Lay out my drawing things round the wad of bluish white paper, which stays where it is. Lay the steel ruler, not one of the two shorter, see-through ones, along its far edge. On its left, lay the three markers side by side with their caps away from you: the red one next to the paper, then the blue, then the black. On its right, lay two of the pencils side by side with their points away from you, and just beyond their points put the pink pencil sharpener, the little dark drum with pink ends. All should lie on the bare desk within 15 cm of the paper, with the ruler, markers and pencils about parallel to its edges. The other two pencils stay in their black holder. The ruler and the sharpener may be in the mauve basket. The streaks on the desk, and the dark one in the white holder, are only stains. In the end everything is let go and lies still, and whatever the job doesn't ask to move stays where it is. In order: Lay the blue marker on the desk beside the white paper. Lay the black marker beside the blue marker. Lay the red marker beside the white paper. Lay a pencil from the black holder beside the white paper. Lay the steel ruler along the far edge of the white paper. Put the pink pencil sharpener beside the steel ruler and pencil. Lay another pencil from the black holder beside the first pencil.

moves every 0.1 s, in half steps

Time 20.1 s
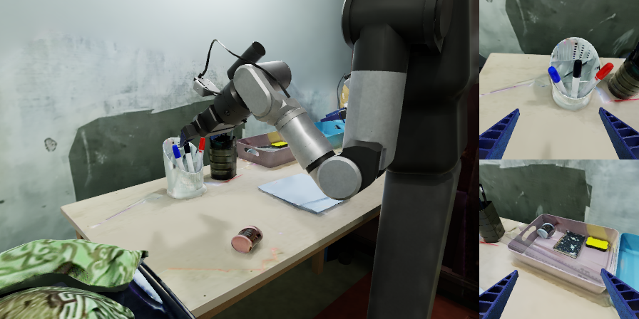C519 R574567566413532537540503592104e689513512 L469563474442558557570501571103e548559402

L491510505515500506460
L482518508529502511460
L481534499531500510460e544494427
L479534500531500510462e525486422
L494528501516502505474
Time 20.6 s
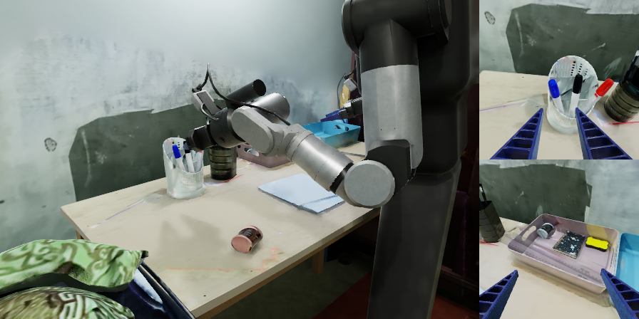C519 R574567566413532537540503592104e689513512 L464567476438536570572490569038e557558389

L492524498514500504490
L488514507521502509500e494486457
L488528500517500506500e485484453
L498520501508500502500
L498516501507500501500
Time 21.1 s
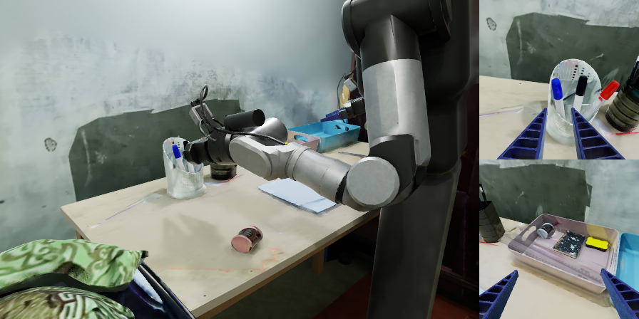C519 R574567566413532537540503592104e689513512 L462570477437522574573484567033e556556382

L493508504511502503500
L494516501509502504500
L495514503509500504500
L495514503511500503500
L495510503509502504500
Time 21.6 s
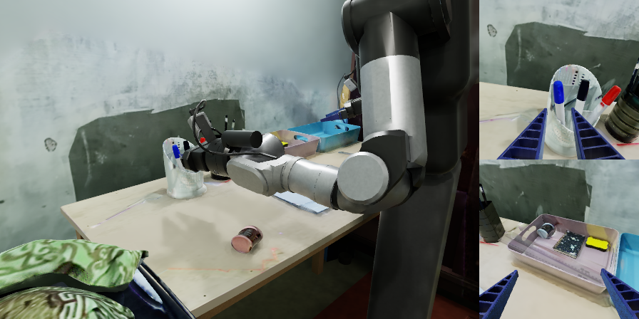C519 R574567566413532537540503592104e689513512 L460572478436512576574480565033e552554378

L498508501
L501504502
hold
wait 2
L486504517503500496500
L477506529502500492500
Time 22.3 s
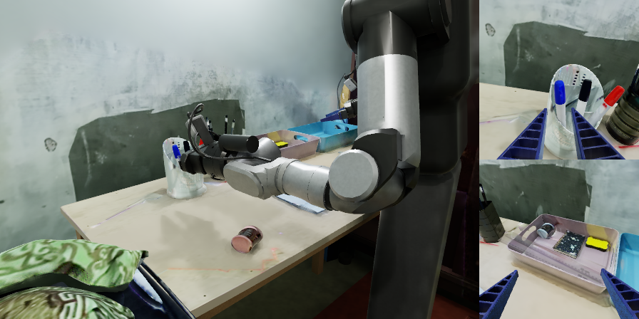C519 R574567566413532537540503592104e689513512 L458573480437511577574479564033e549553378

L478506531502500492500
L486502515
L488504511
L487504514
L488502516
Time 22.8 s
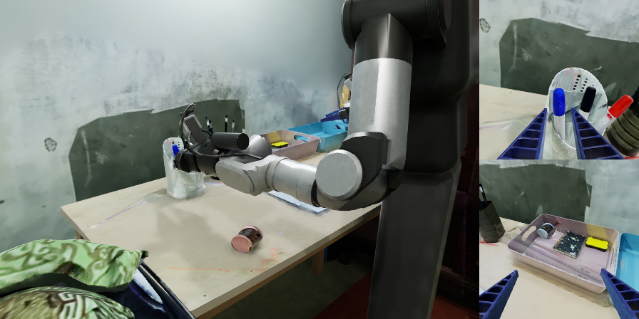C519 R574567566413532537540503592104e689513512 L455574485437512577573476564033e545555383

L491502512
L491504509
L491504509
L494502510
L494500510
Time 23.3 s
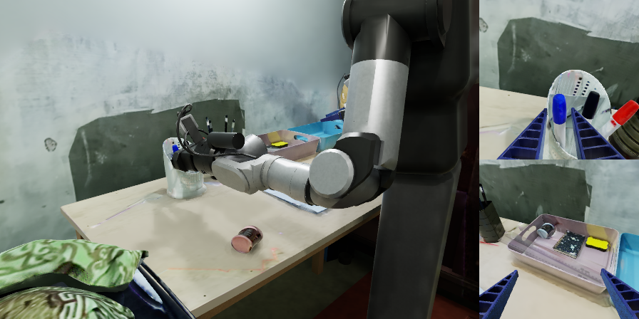C519 R574567566413532537540503592104e689513512 L452574487437512577573476564033e543555386

L495502507
L497502504
hold
hold
hold
L500502500500500500467
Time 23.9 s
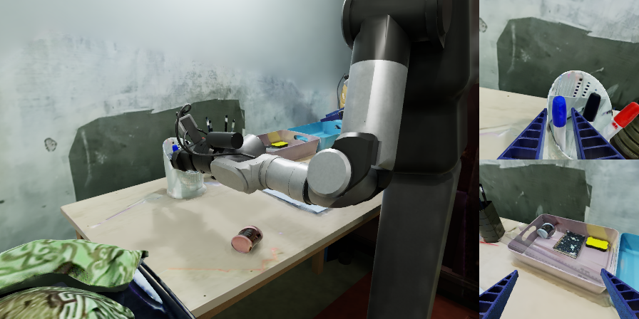C519 R574567566413532537540503592104e689513512 L452574488437512577573476564033e542555387

L500502500500500500467
L500500500500500500482
L500500500500500500484
L500500500500500500484
L500500500500500500484
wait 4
L492454491
L486410483
L477382476
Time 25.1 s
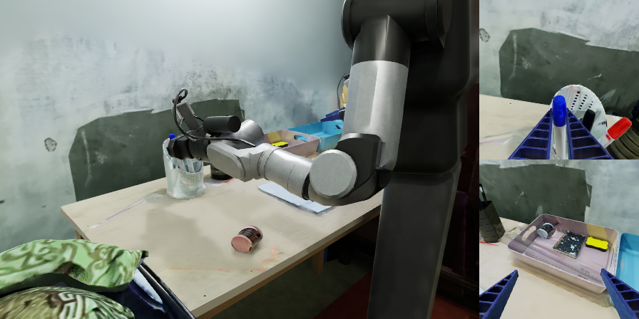C519 R574567566413532537540503592104e689513512 L451566487438513577573476564017e543555387

L479386475
L491410480496500500490
L503436485489500497490
L525484491480502488490
L538518495473502485490
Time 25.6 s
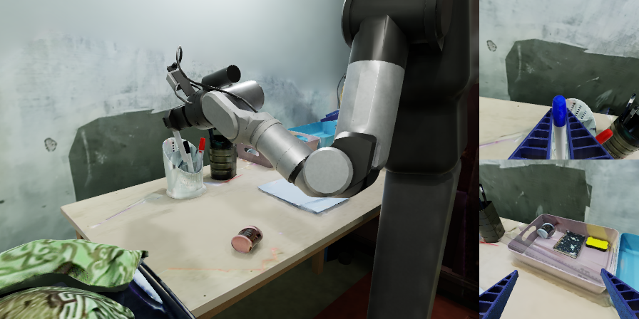C519 R574567566413532537540503592104e689513512 L452551482440527575572479566017e538554388

L545534498470504483490
L549534502470504483490
L547534501469504485490
L549534502471504484490
L546534500470504483490
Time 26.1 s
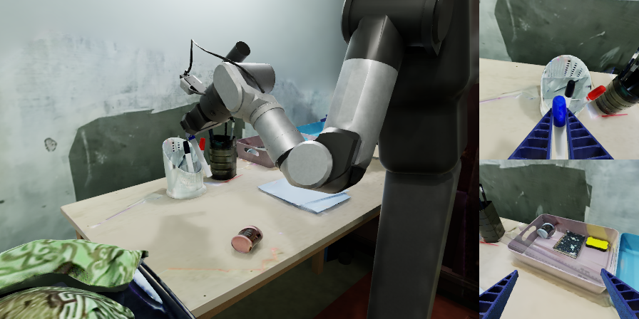C519 R574567566413532537540503592104e689513512 L465562481449558564571487569017e532553392

L547536501470506483490
L546536500468504484490
L546538500470504483490
L547536501471506482490
L547540499469506481490
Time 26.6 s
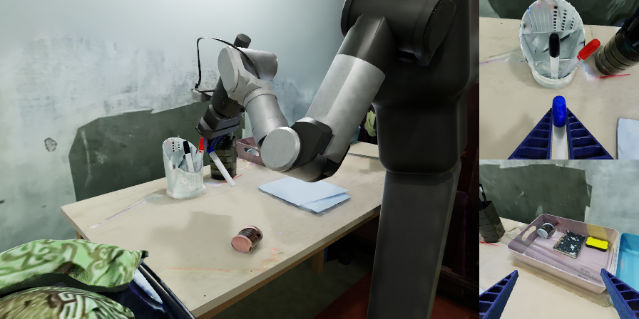C519 R574567566413532537540503592104e689513512 L477572480463581545573495568017e523549401

L547540501470506480490e452470529
L549540502470506480490e453466526
L543540494469506481490
L547540499469508478490
L547540499469506478490e444446522
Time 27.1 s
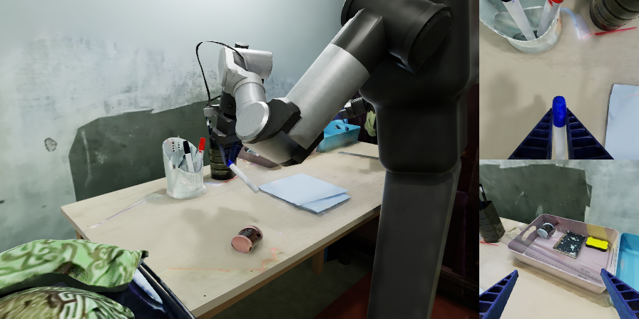C519 R574567566413532537540503592104e689513512 L490582480482595525576497565017e513542409

L541538495469506481490
L544540496470508480490
L545540495469506478490
L545540495470506480490e488470553
L542540497473506481490
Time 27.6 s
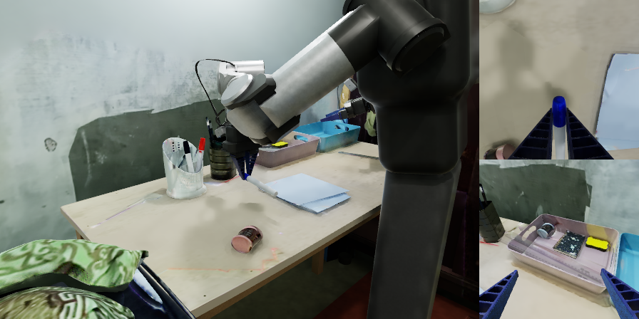C519 R574567566413532537540503592104e689513512 L503594479504600495580500560017e506532421

L530544497480504484490
L519542496485502490490
L512534498490500494490e494484517
L507528501e488480507
L494524497
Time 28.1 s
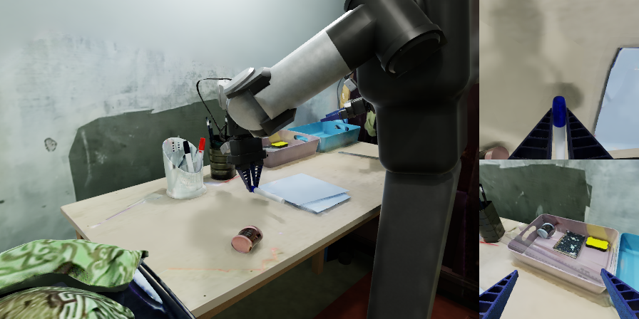C519 R574567566413532537540503592104e689513512 L507603478510598486581500558017e506530428

L499522498
L500518500
L502516499e488484500
L502514499e484478500
L495510498
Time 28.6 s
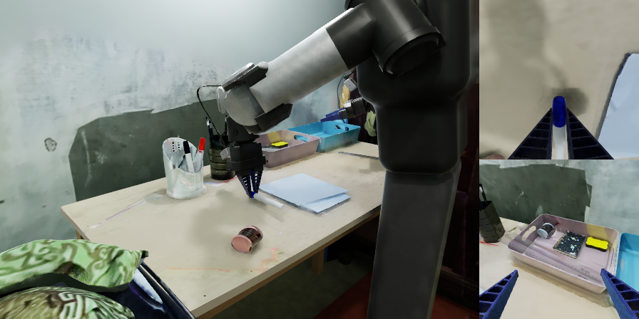C519 R574567566413532537540503592104e689513512 L507606478510598486581500558017e505528428

L499512498
L500512500
L502508499
L502504499e495492498
Le493490499
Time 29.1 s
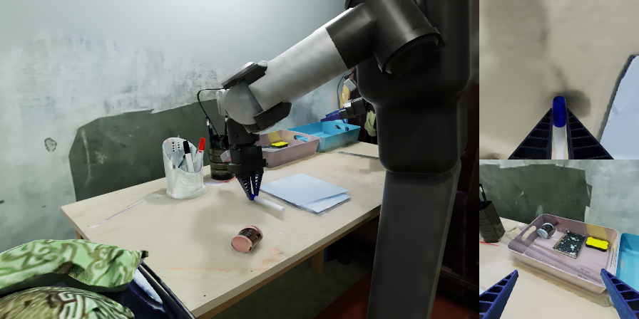C519 R574567566413532537540503592104e689513512 L507608478511598485581500558017e505527428

hold
hold
hold
L500496500500500500515
L500492500500500500515
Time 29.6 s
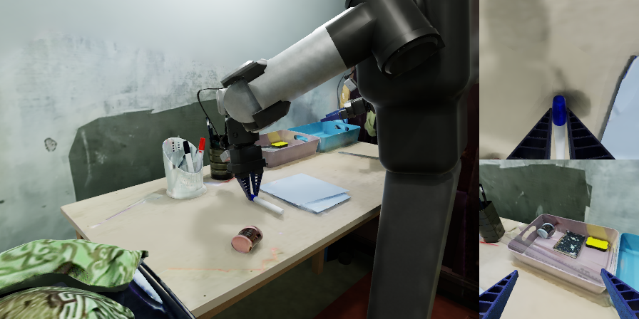C519 R574567566413532537540503592104e689513512 L507608478510598485581500558019e504527428

L497460502504500503512
L493432504507500505500
L481442511519500514500e466460460
L472466511528498521500e468466442
L469478506527500524500
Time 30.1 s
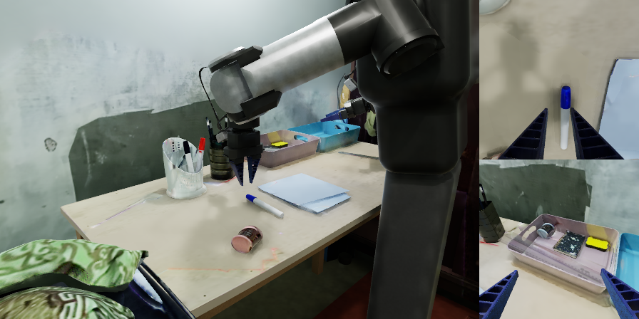C519 R574567566413532537540503592104e689513512 L502597480500600498580501560031e498520419

L472482507529500523500
L473480506529500523500
L473478506528500521500
L475478509528500521500
L472480507529498523500
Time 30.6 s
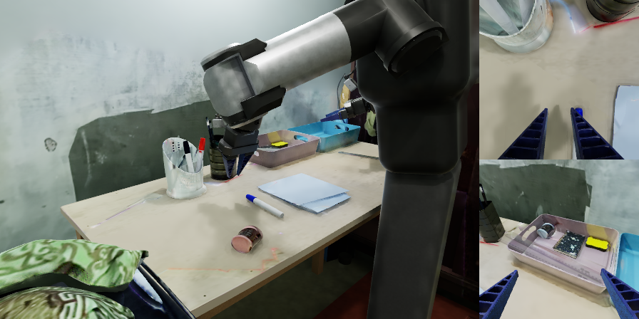C519 R574567566413532537540503592104e689513512 L492591482475593527578503563031e496519402

L474480508531500522500
L473480506528500521500
L473480506528498521500
L473482506530498520500
L477484504530500520500
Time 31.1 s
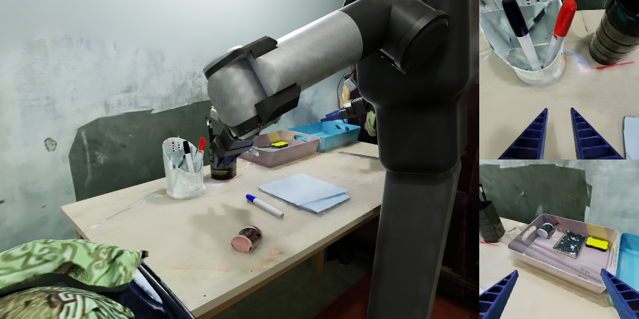C519 R574567566413532537540503592104e689513512 L483584485456574550576502565031e500520388

L474482503528500521500e531524448
L474484503527500519500e535528453
L472484504529498518500
L472484504529498518500
L472486504529500518500
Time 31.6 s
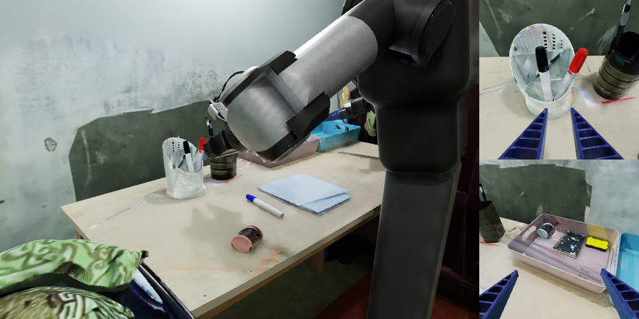C519 R574567566413532537540503592104e689513512 L474577488443547567576499565031e508527377

L471486502530500520500
L470488501530498520500
L469488502529498518500
L466488501527498519500
L480498497515498510500
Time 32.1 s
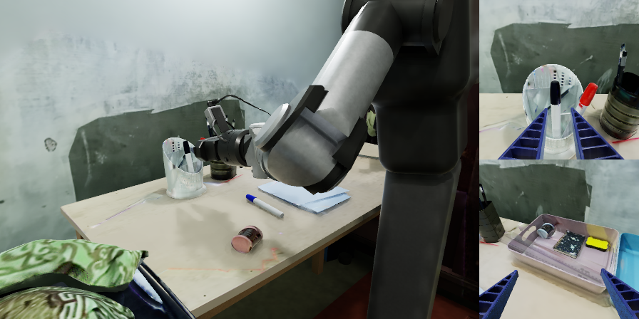C519 R574567566413532537540503592104e689513512 L466572489436516576576496565031e521538374

L494510494
hold
hold
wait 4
L488502516
L479504528501500502500
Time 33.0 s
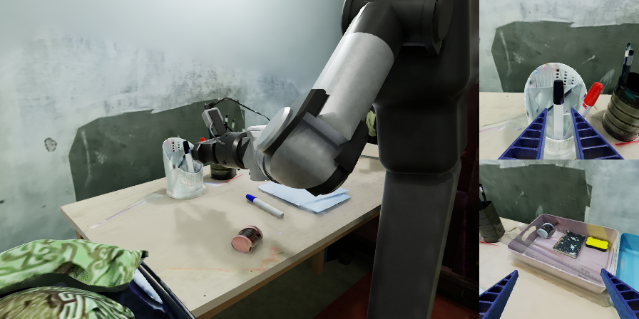C519 R574567566413532537540503592104e689513512 L464573491436515575576495565031e522540375

L479504528502500503500
L487504514
L487502510
L486500512501498502500
L487500514
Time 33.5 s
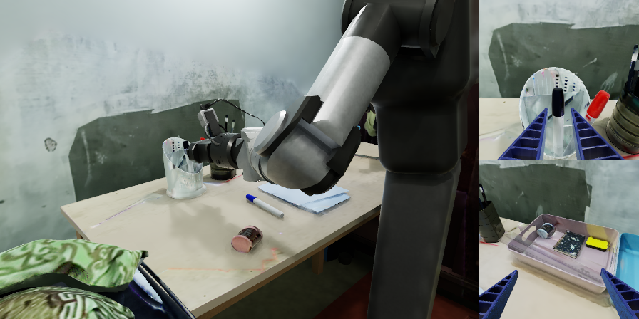C519 R574567566413532537540503592104e689513512 L461574495436514575575496565031e521542380

L490500510
L491502509503500501500
L491502509
L491502508
L491500508
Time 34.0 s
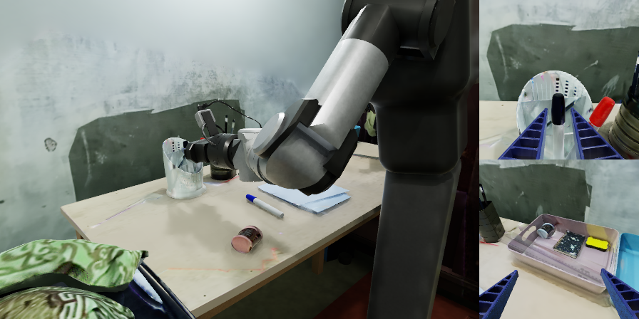C519 R574567566413532537540503592104e689513512 L458574497435512575575495565031e521543383

L494500506
L497500502
hold
hold
hold
L498498501501500502469
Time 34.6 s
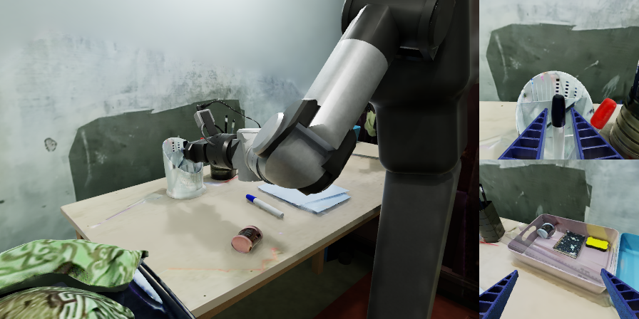C519 R574567566413532537540503592104e689513512 L458574498435512575575495565031e520543383

L498498501501500502469
L500502500500500500483
L502502499500500500484
L502502499500500500484
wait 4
L495452503
L490404506
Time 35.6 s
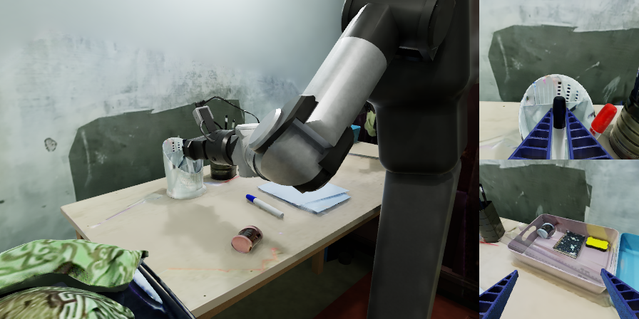C519 R574567566413532537540503592104e689513512 L457569497435513575575495566017e517540382

L487370514
L493374516
L504414507495502498490
L516450500487502493490e463446496
L531502490478502485490
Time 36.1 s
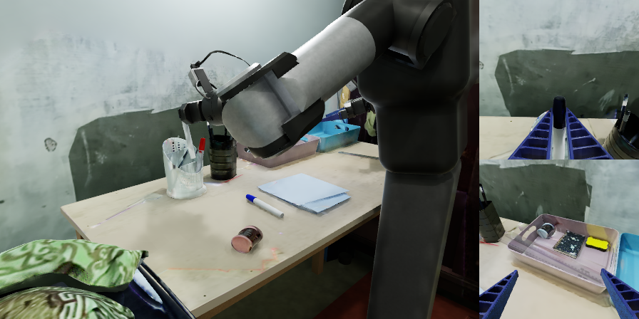C519 R574567566413532537540503592104e689513512 L457550497436522574575496566017e505524380

L539526483473504481490
L544542480469504478490
L542538481469502481490
L542538481469504481490
L542538481470504480490
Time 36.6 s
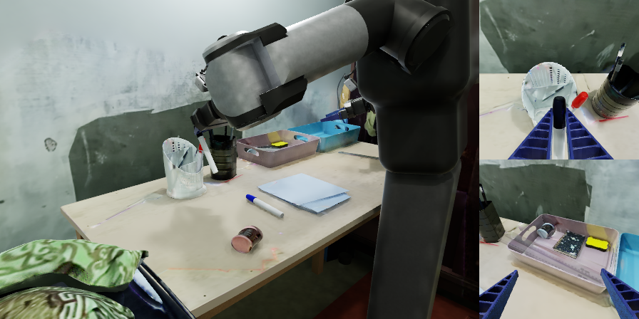C519 R574567566413532537540503592104e689513512 L469563491446555564576499565017e499514383

L538540478470502480490e488488523
L539542480470502480490
L538540481472502479490
L538540478470504480490
L537542479470504480490
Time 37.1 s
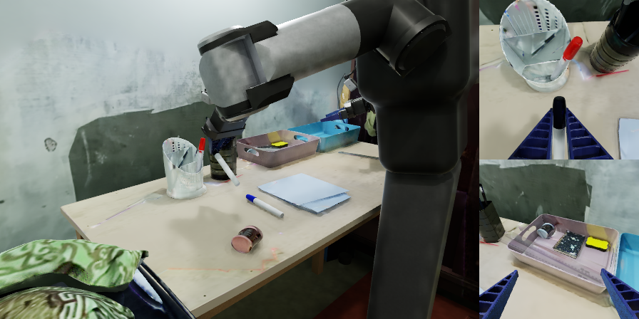C519 R574567566413532537540503592104e689513512 L480575485462581545577501564017e496512390

L537542479471504477490
L536544478471502477490
L536544478469502478490
L538544478469504478490
L536544478469504478490
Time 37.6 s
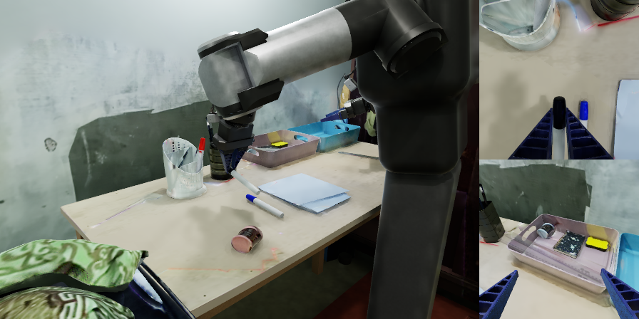C519 R574567566413532537540503592104e689513512 L492588478484597520579501561017e495514401

L535546476471504477490e508526546
L535544476472502479490e510526547
L520524486484500488490
L509526495490502494490
L509534492489502492490
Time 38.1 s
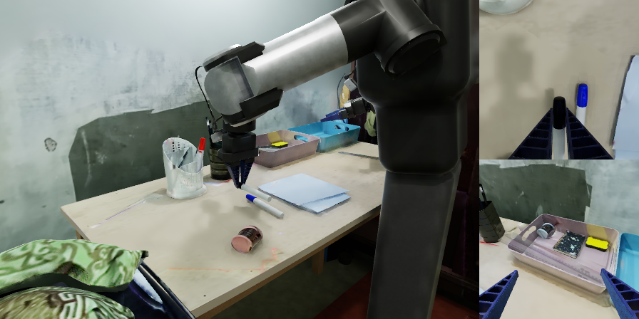C519 R574567566413532537540503592104e689513512 L498597474497600504581500559017e496519409

L513536490489500492490
L503528496
L499524498
L499520498
L499516498
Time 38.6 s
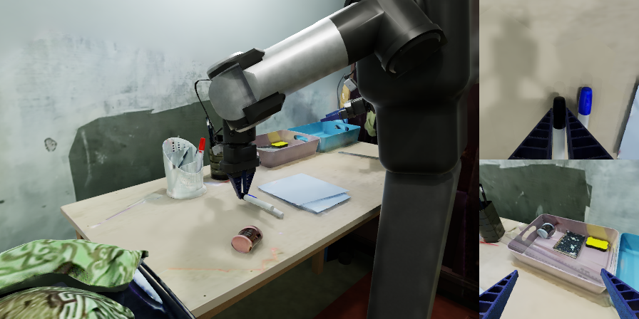C519 R574567566413532537540503592104e689513512 L499604473500600500580500560017e498522412

L500512500
L497512499
L498512501
L497512499
L500510500
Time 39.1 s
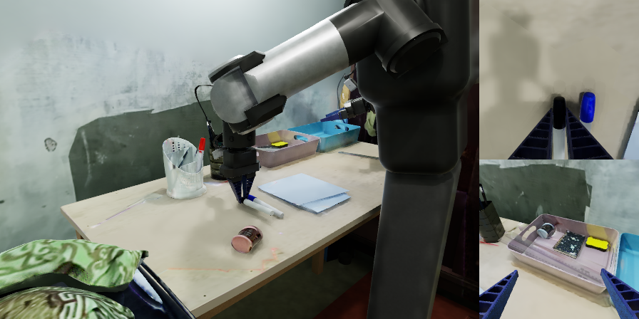C519 R574567566413532537540503592104e689513512 L499608473500600500580500560017e499524413

L500506500
hold
hold
hold
L497496499500502500514
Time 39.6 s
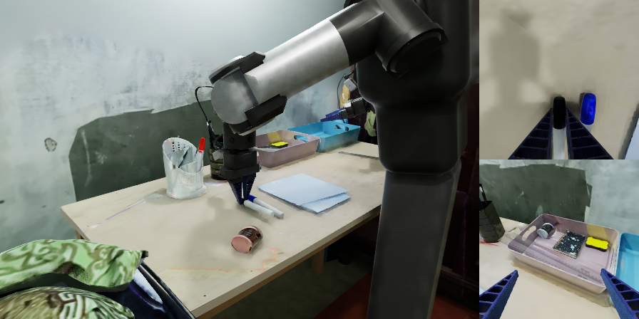C519 R574567566413532537540503592104e689513512 L500609473500600499580500560017e499524413

L498492501500502500514
L497460504504502503511
L495430507506502503500
L482438517516506512500
L476458523527510519500
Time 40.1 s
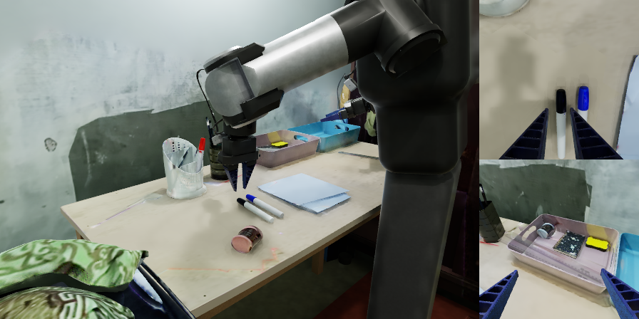C519 R574567566413532537540503592104e689513512 L497598475494599508583500556030e496519408

L478470522530510520500
L478472522528510521500
L479472523528510521500
L479472523528510521500
L478472522528510521500
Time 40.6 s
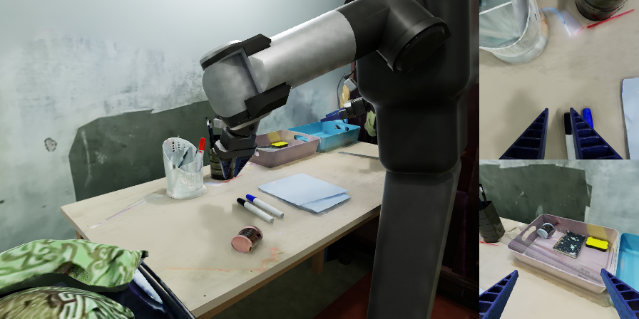C519 R574567566413532537540503592104e689513512 L490591482476590535587504549030e497518395

L477470520527510519500
L479472519525510520500e516512454
L477472520526508522500e519518457
L480474521526508522500
L477472520527508524500
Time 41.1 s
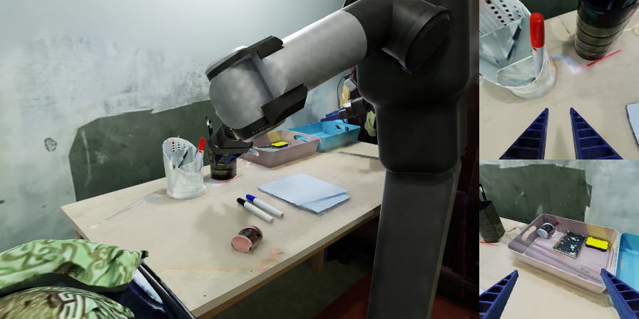C519 R574567566413532537540503592104e689513512 L483583488463572559590511543030e501520384

L477472520527508524500
L478474517524506523500
L476474518524506523500
L477476520524506523500
L473476517524504523500
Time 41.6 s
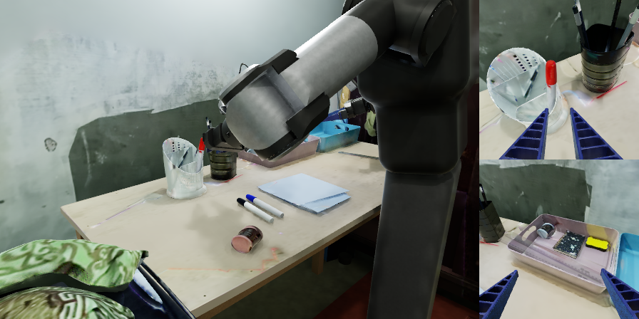C519 R574567566413532537540503592104e689513512 L477575494454545576589522541030e507526377

L473476517524504523500
L483488507514502513500
L494500497
L496496500
L498498501
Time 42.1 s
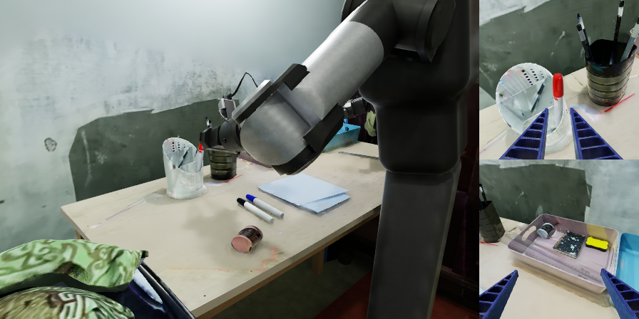C519 R574567566413532537540503592104e689513512 L474573496452535580587526541030e512531376

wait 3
L488504516
L482510529
L483512530
L491510517
L493508513
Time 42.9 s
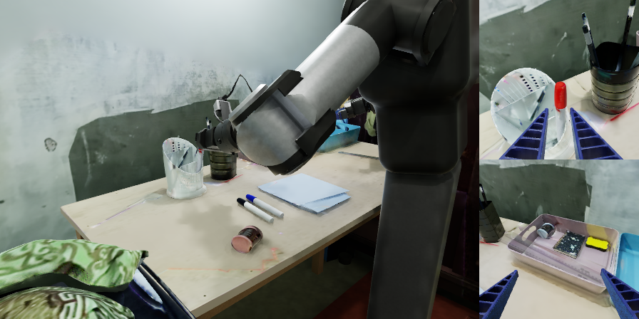C519 R574567566413532537540503592104e689513512 L471575501451534580587526542030e510533381

L494508515
L493506516
L493506513
L495506512
L497506511
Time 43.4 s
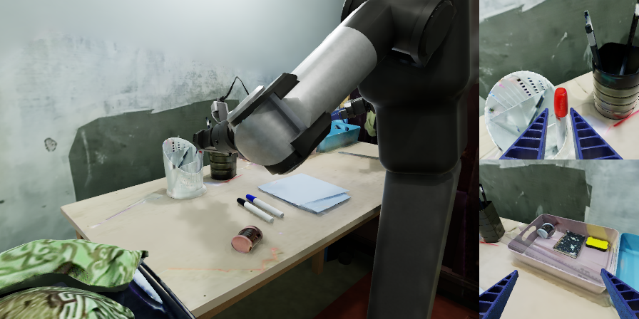C519 R574567566413532537540503592104e689513512 L469576504451534580587526542030e510534384

L497506511501502502500
L496506509
L496504505
hold
hold
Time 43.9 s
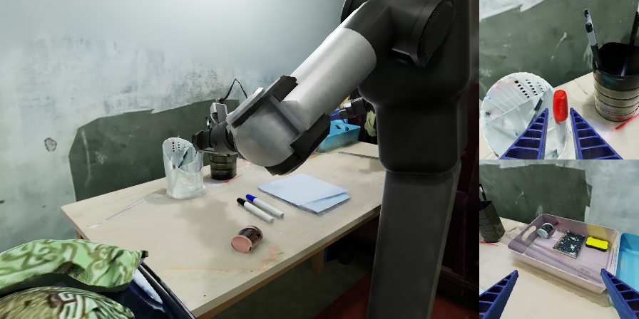C519 R574567566413532537540503592104e689513512 L468577505452534581587526541030e510535386

hold
hold
L501500502500500500470
L501500502500500500470
L500500500500500500483
L500502500500500500483
L500502500500500500483
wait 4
